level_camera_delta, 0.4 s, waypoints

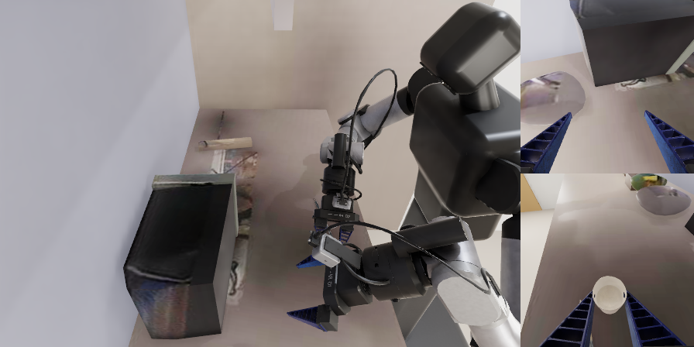R 193 698 512, -15 50 -85, -99 0 17, 39. L 73 567 332, -79 58 20, 25 -1 97, 103. Camera 759, 0 64 77, 100 0 0

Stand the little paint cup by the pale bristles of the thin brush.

R500507498500500500495
